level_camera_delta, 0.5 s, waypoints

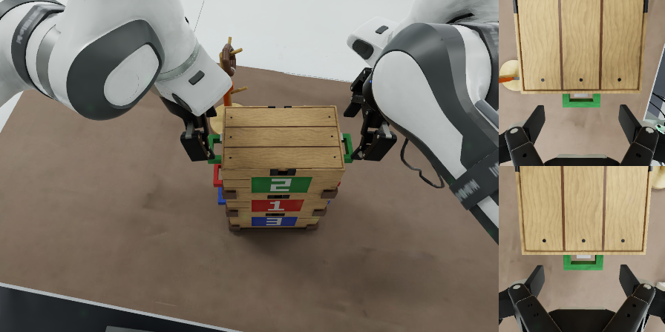R 182 535 330, -18 98 -1, 0 0 100, 87. L -74 533 330, 18 98 0, 0 0 -100, 88. Camera 880, -1 89 45, 100 1 0

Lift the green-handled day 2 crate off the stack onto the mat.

R500550501500500500500 L501549501
